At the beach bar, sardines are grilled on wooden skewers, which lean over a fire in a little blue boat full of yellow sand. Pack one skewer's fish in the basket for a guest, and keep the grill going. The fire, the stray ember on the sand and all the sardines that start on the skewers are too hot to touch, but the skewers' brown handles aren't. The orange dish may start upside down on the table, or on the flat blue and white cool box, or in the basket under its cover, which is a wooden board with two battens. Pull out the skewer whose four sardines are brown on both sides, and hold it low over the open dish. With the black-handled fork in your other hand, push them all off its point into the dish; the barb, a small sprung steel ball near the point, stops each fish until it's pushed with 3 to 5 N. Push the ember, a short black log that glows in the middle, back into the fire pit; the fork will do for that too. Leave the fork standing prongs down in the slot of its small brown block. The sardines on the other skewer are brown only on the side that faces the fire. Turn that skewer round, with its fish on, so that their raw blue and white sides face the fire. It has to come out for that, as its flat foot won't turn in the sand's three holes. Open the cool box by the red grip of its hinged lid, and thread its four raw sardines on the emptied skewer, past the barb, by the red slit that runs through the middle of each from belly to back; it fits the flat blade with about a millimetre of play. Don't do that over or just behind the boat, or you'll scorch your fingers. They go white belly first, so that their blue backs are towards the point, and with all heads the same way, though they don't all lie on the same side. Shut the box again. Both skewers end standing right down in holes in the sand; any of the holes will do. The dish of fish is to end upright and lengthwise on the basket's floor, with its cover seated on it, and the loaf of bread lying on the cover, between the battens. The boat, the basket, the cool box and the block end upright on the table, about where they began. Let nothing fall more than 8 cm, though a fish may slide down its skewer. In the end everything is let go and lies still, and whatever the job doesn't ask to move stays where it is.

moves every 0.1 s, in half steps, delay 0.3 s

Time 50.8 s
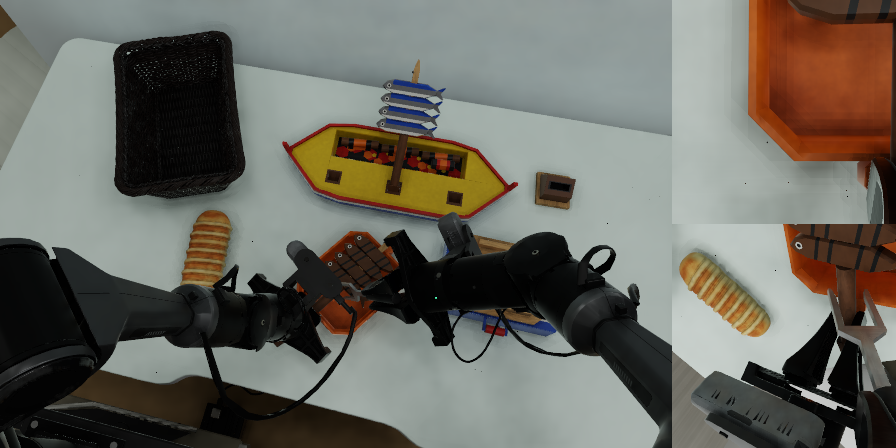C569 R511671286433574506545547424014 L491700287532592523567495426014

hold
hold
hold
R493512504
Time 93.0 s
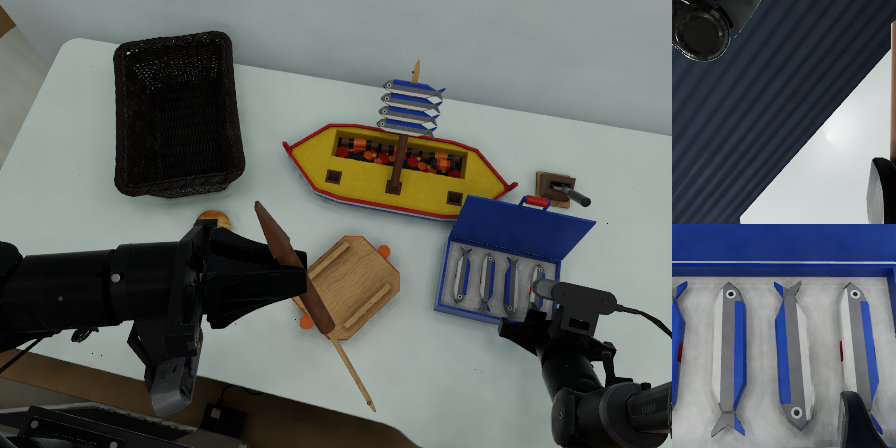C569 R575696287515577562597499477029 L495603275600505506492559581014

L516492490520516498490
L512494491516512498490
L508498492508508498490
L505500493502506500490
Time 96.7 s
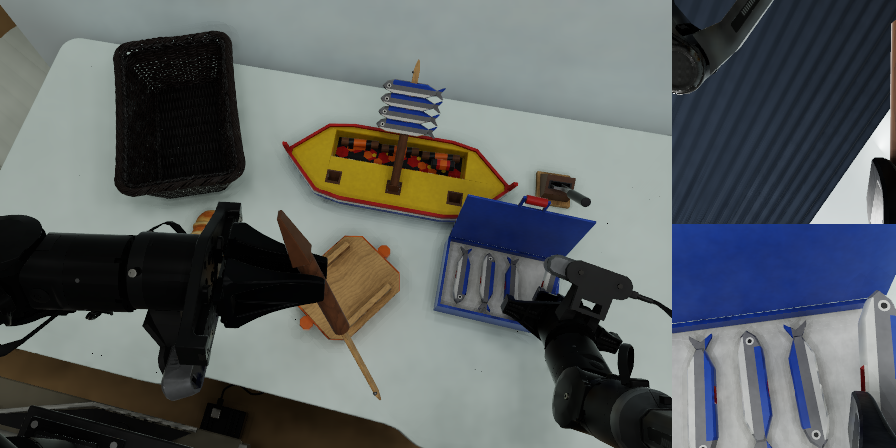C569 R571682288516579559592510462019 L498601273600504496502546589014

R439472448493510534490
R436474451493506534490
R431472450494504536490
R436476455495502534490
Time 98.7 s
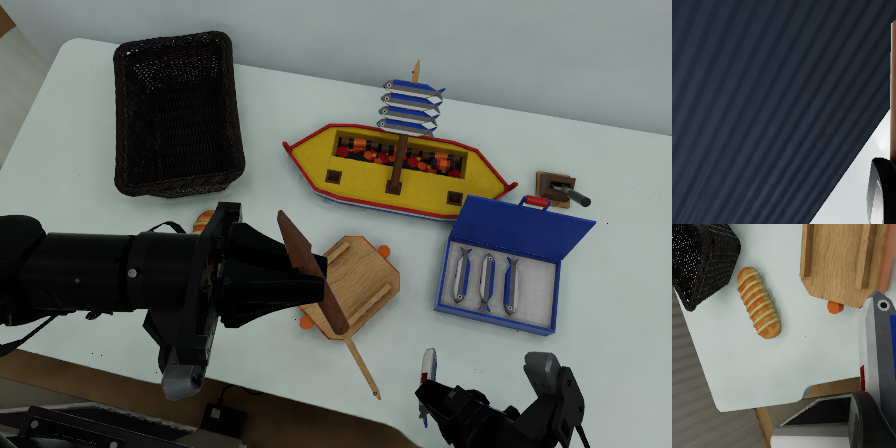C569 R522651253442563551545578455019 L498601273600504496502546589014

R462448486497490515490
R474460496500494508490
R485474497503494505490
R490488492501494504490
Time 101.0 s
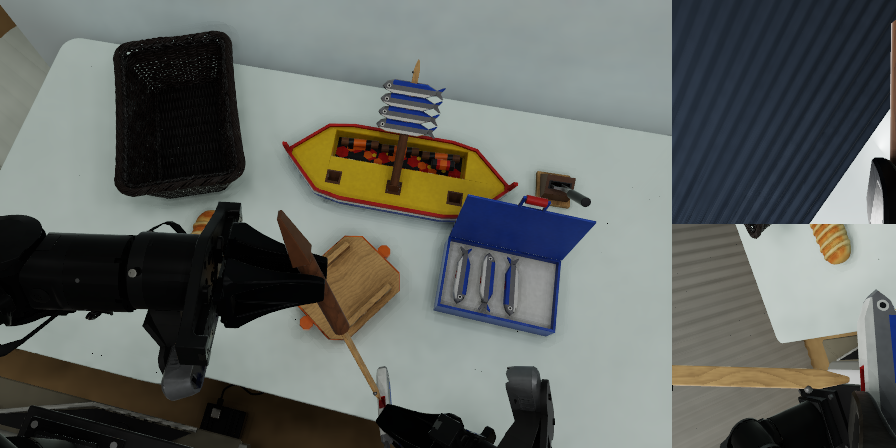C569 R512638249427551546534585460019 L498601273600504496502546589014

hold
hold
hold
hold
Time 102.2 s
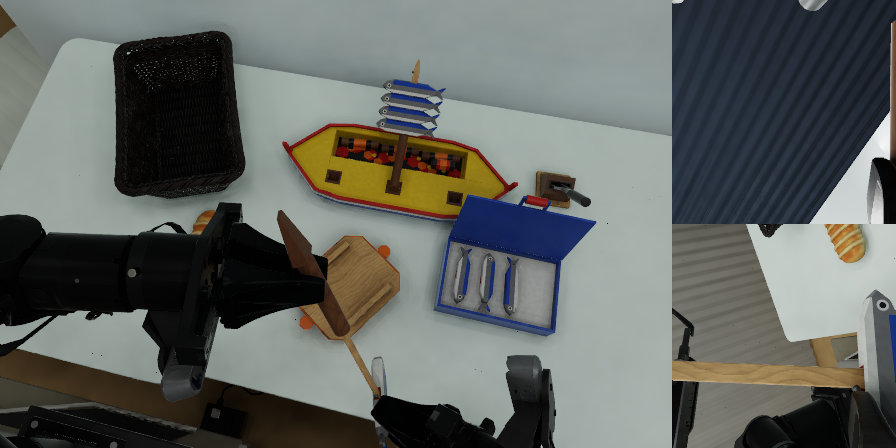C569 R510632251427551545534585460019 L498601273600503496502546589014

R489472513 L498504502
R493488506
hold
hold
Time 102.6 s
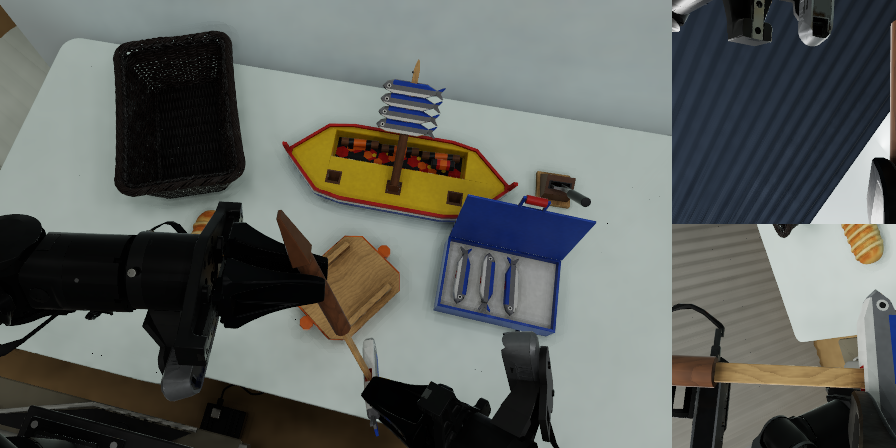C569 R508626254427550546534585461019 L498601273600503496503546589013

hold
hold
R500500500500500500514
R504500499500502500508
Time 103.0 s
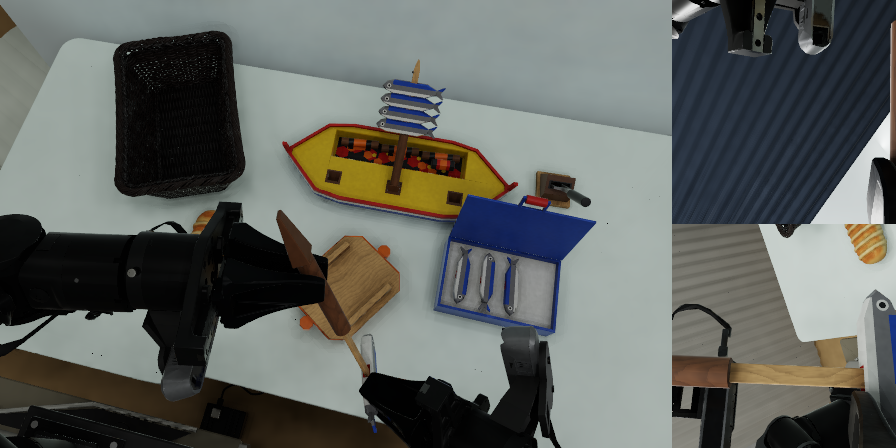C569 R508626254427550545534585460019 L498601273600503495503546589013

R515490486
R527482473
R533476464
R535472463
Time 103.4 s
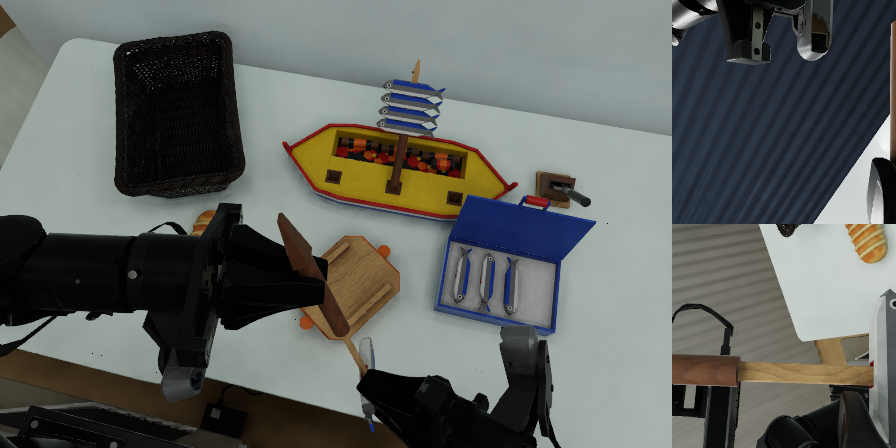C569 R508625253426551545534585459027 L498602272600504495502545589014

R536502488506506492504
R538530512511512487500
R542558531514516480500
R549570544517518474500
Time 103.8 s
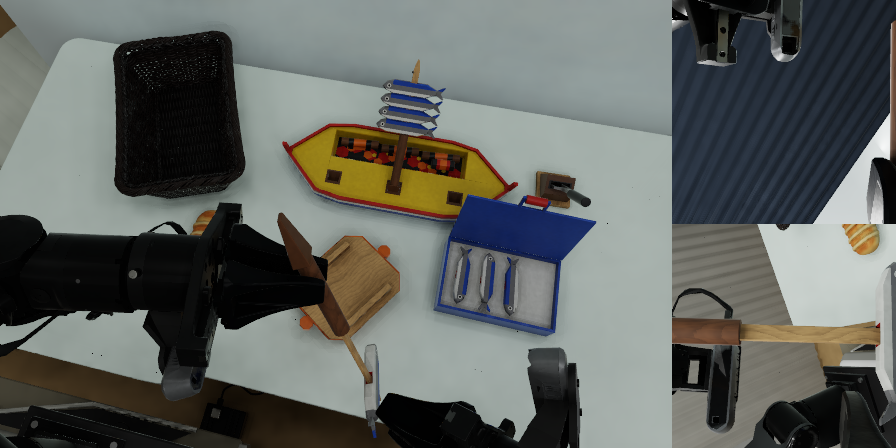C569 R512621249427551545535585460029 L498602273600504496502545589014

R542562542517516476500
R542566542516514472500 L504496501491500498490
R545572543515514468500 L507494503483500498490
R541564538512512471500 L507492503481500496490
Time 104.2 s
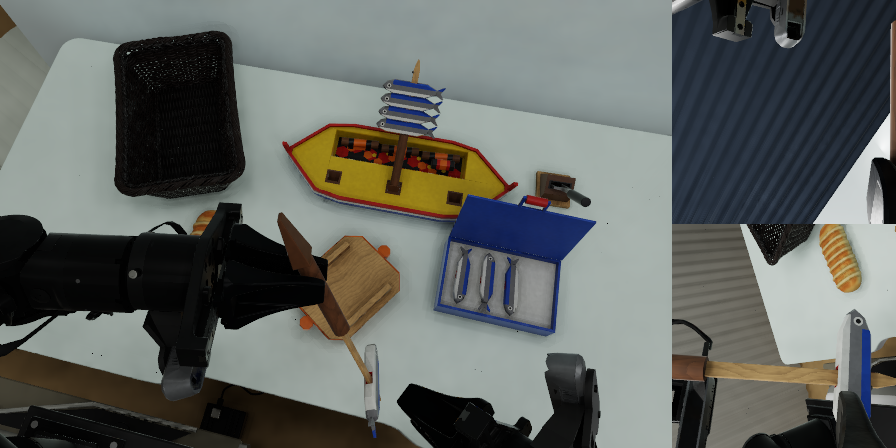C569 R518629253436554554540584464030 L498602273600504496502545589014

R543566537511510469500 L510490506474500496490
R544570539510510465500 L514486507468502493490
R538560532509508469500 L513484505472502494490
R541560534509506467500 L515482503470502493490
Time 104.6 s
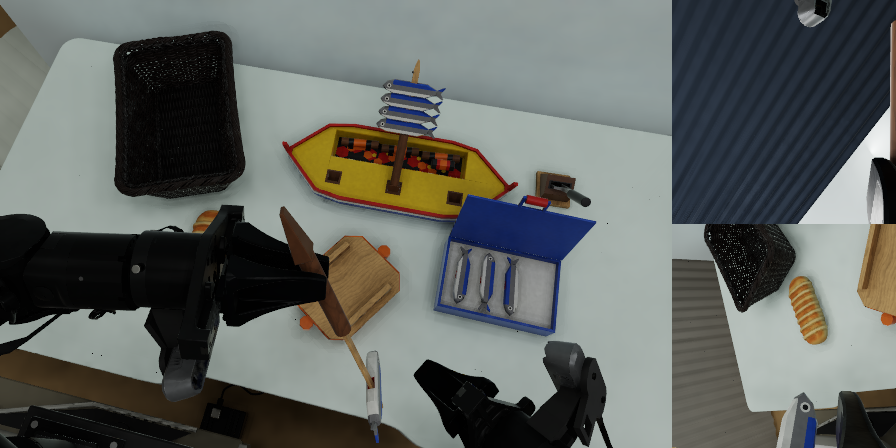C569 R524639260448559561550580466030 L499602274600503496502554584014

R543564537508506463500 L517480502465502491490
R537554528507504468500 L515484501472502494490
R540556530507502466500 L515482503468502493490
R544564531505502460500 L517482504464502494490
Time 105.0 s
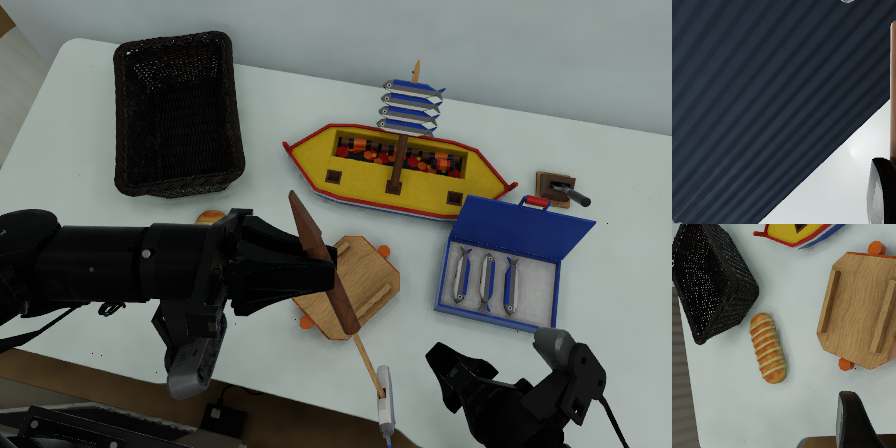C569 R530650266463566565564569466030 L501601275600500496503570571014

R536548525507500468500 L513484505470502494490
R539552526507500466500 L513484505468502493490
R542560530506500462500 L515484505463502492490
R536548523505498468500 L515484503472502494490
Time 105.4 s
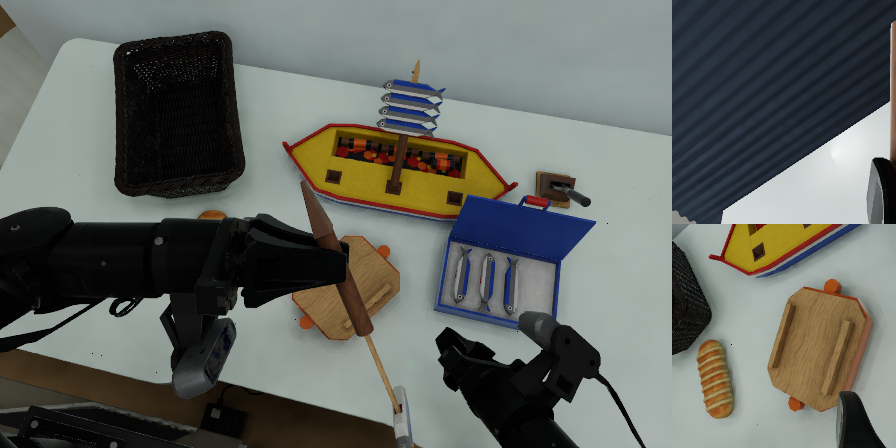C569 R534658270474570566574558467030 L503600276600497496505580559014

R538550524505496466500 L515482503470502493490
R542556530504496462500 L515482505466502493490
R536546523503496469500 L513484503472502494490
R540544530505496468500 L515484505470502494490
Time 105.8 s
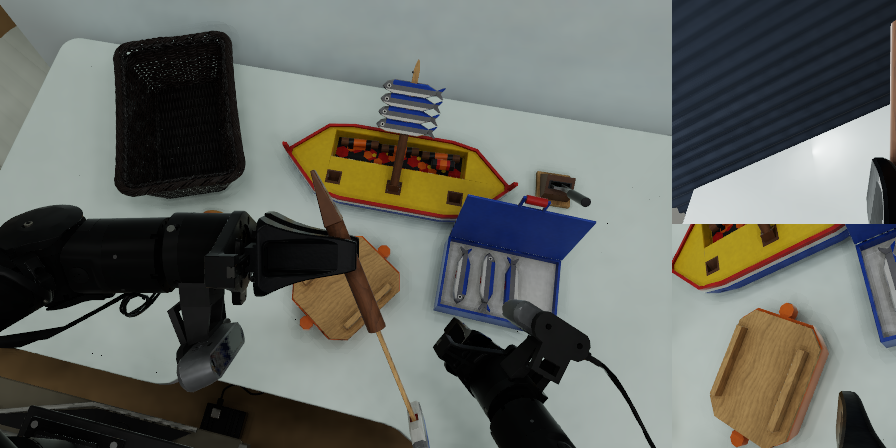C569 R539668275487574566584543469030 L505599277600494497507590543014

R543548537509494465500 L517484504466502493490
R537538535508494472500 L515484503470502494490
R537540537510494471500 L513484505468500493490
R542546540509492469500 L515482505464500494490
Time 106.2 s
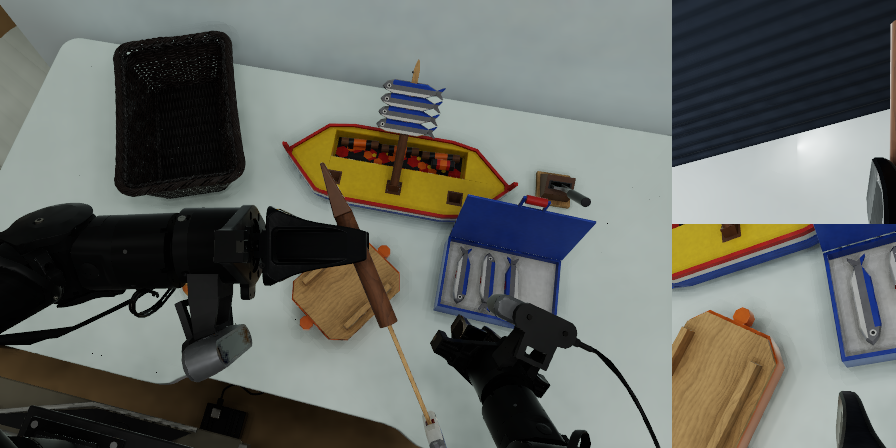C569 R544676278497576565591529471030 L507598278600492498508595529014

R537538535508494473500 L513484503470502494490
R537540537508492473500 L515484505468502493490
R537542537510492473500 L515484505468502493490
R536538533509494477500 L515484503470502493490
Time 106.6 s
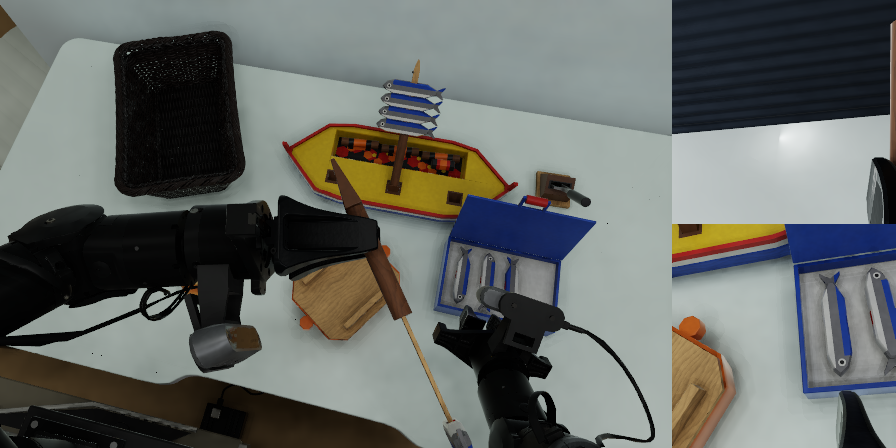C569 R549685284505574567596516475030 L509597280599490500510599511014

R531530528510494481500 L513484503470502493490
R528524524509494484500 L513482503470502493490
R525520521509496486500 L513484503472502494490
R520512516508496488500 L511484502478502495490
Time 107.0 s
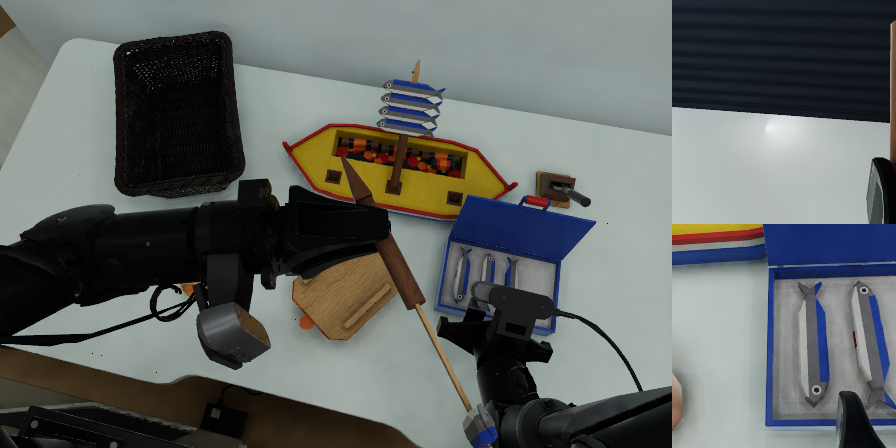C569 R554693289511572569598505479030 L510596281599487502513599495014

R514502509506498492500 L513484501472502494490
R510496506505498497500 L515484503466502493490
R509494504 L515484503470502494490
R509494502 L515484503470502494490
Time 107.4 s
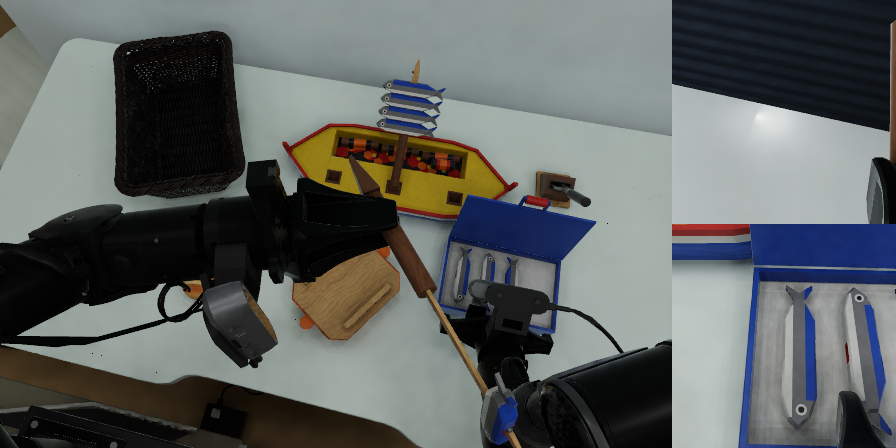C569 R556697291514570571598500481030 L512595282599486505515596478014

R509494502 L515484503468502493490
R508494500 L513484501470502493490
R508496500 L513484503472502492490
R505498497 L513482503472502494490
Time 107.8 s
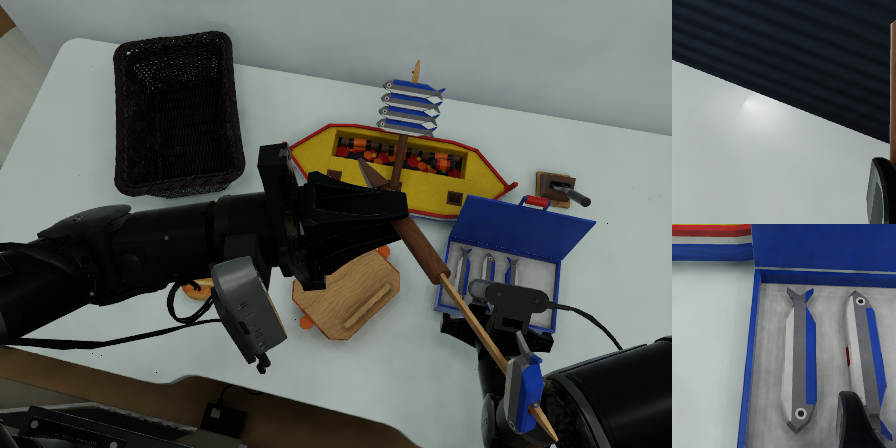C569 R556696292513569571598500482030 L514594283599485507516592464014

R503500495 L510484500480502494490
R501502496 L507486496489502496490
L505488495495502497490
L503490495
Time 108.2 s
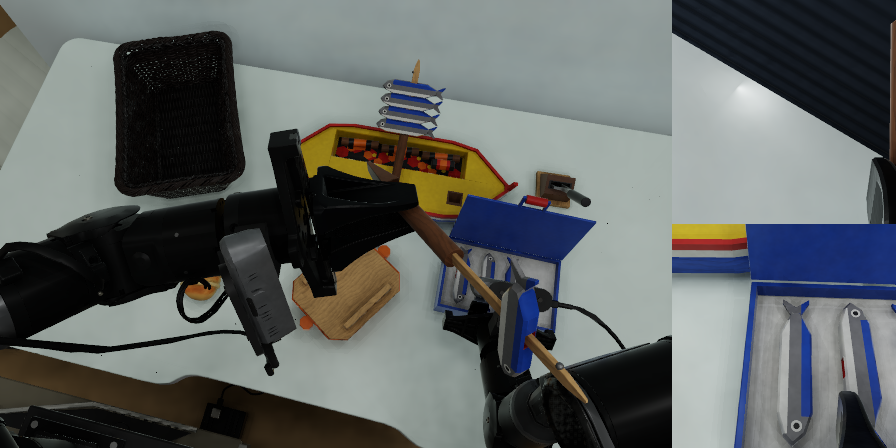C569 R557696292514568572598500482031 L515593284598484510518585450014

L503490493
L503490493
L503490495
L502492498
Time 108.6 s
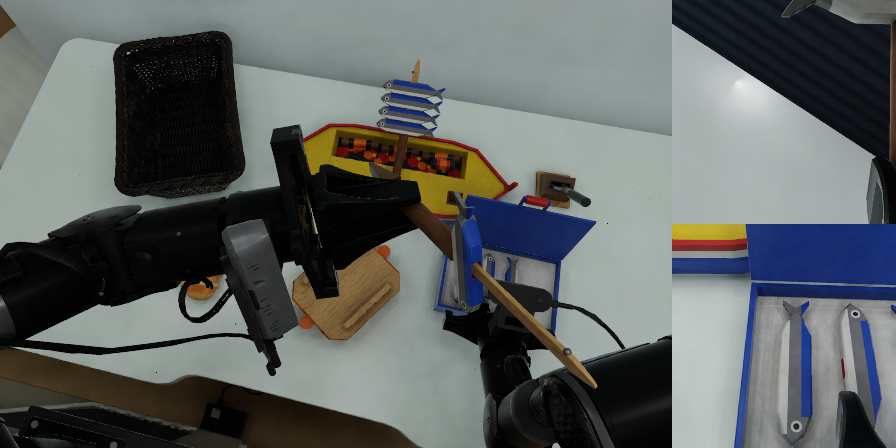C569 R557696293514568573598500482031 L516593284598484510518584449014

L502494498
hold
hold
hold
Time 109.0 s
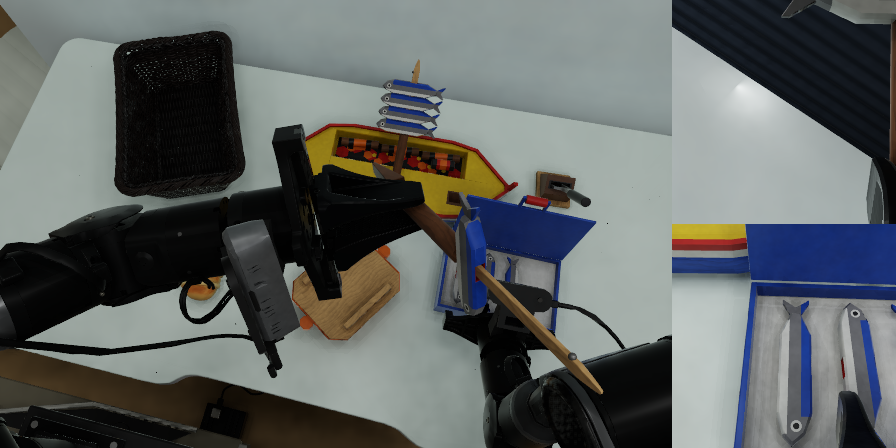C569 R557696292514568572598500482031 L516592284598483509519584449014

hold
R502510508 L496524511509502504490
R504522516 L494550520516506509490
R505526521 L492572527523508513490
R502522528 L492584527528512516490
R501514531 L490580521526512517490
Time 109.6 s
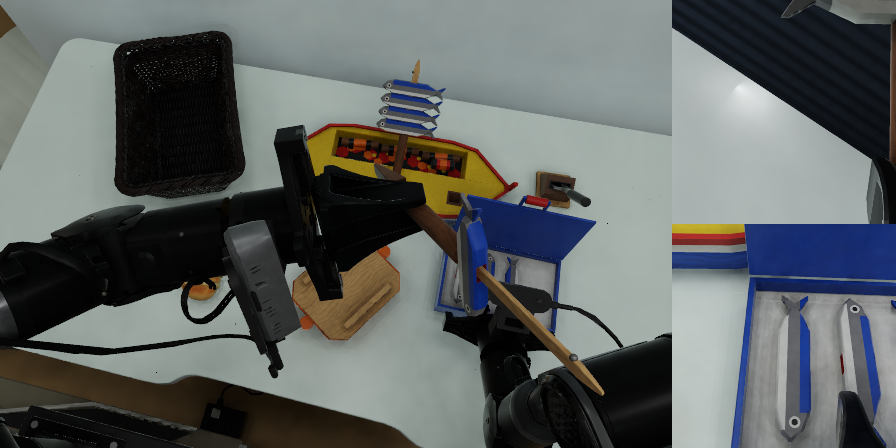C569 R558699292514569571598499482031 L516596286599485508517586452014

R502514528502502500500 L488582521528514516490
R502516528 L489580523528514516490
R502518526 L489576523528514514490
R504512520 L489576523528512514490
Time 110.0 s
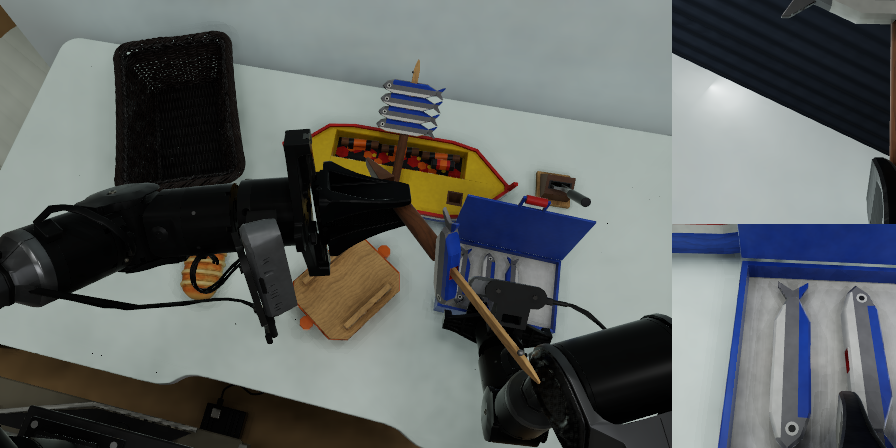C569 R558702294514569571598499482031 L515607290600493502507592461014

R503506514 L489578523530514516490
R502500510 L489574523528512514490
R500500508 L487576523528514514490
R500500508 L487580523528514514490
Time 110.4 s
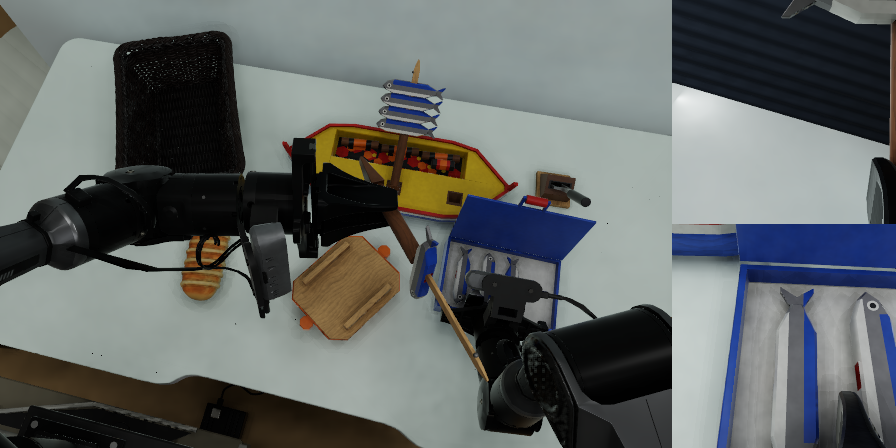C569 R558704297515569571598498482031 L514621295600503496496596474014

R500500508 L487576523526512515490
R499500504500500502478 L485578524528514516490
R500500500500500502478 L485580524528514516490
R500500500500500502489 L485578524526514515490
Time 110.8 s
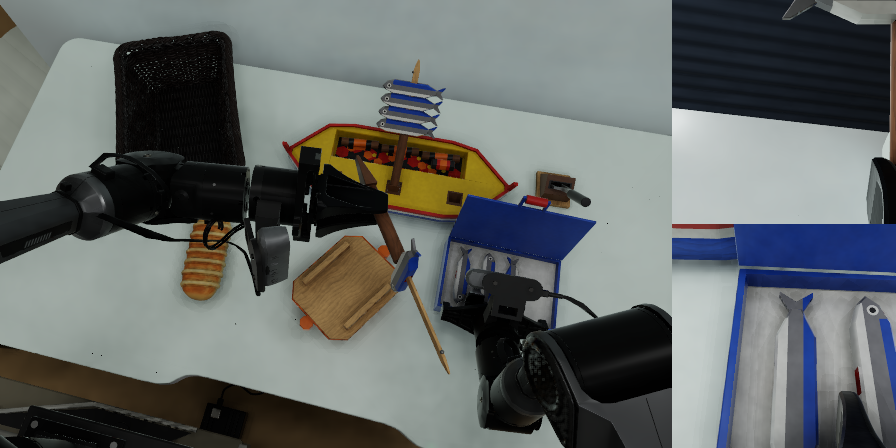C569 R558704298515568571598498481031 L513634300599512491487598488014

R500500500500500500490 L485580524526512515490
R500500500500500500490 L486584528526512517490
L486580528526512517490
R500476498 L484580528526510517490
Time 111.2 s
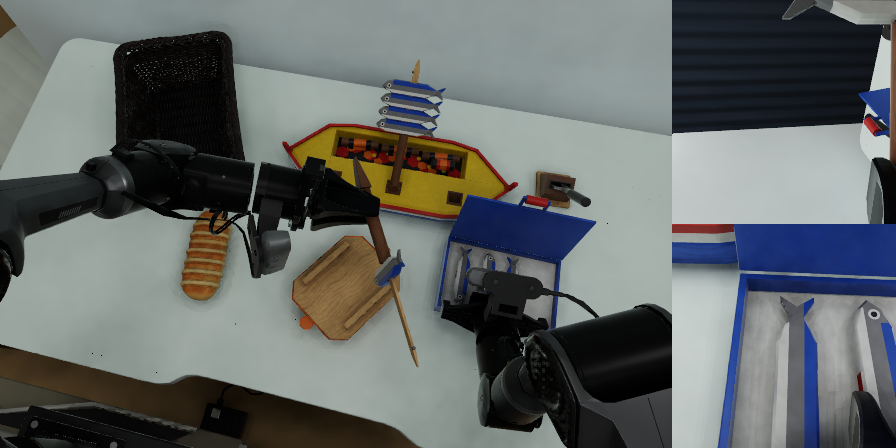C569 R558704298514568572598498482019 L511646304597521486479598503014

R500452498 L483580526526510517490
R484436485490504509490 L486556518517508513490
R469432472483506516490 L488532509510506508490
R457444454475510524490 L490514500505502503490
